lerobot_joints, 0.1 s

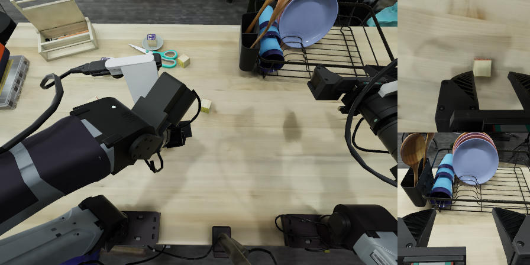R joints 1 35 22 -3 0 0, 309 -244 221, 97 1 -25, 1 -100 0, 92. L joints -37 65 36 -40 -19 -42, 227 150 68, 46 6 -89, 15 -99 1, 60. Camera 20 56 526, 41 1 -91, 2 -100 0
{"right_j1.pos": 0.6, "right_j2.pos": 34.5, "right_j3.pos": 22.4, "right_j4.pos": -2.7, "right_j5.pos": -0.2, "right_j6.pos": 0.2, "right_grip.pos": 99, "left_j1.pos": -37.3, "left_j2.pos": 64.9, "left_j3.pos": 35.8, "left_j4.pos": -40.5, "left_j5.pos": -18.6, "left_j6.pos": -42.1, "left_grip.pos": 64}

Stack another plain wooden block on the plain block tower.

{"right_j1.pos": 0.6, "right_j2.pos": 34.5, "right_j3.pos": 22.4, "right_j4.pos": -2.7, "right_j5.pos": -0.2, "right_j6.pos": 0.2, "right_grip.pos": 99, "left_j1.pos": -37.2, "left_j2.pos": 63.6, "left_j3.pos": 35.1, "left_j4.pos": -41.6, "left_j5.pos": -19.3, "left_j6.pos": -42.8, "left_grip.pos": 65}
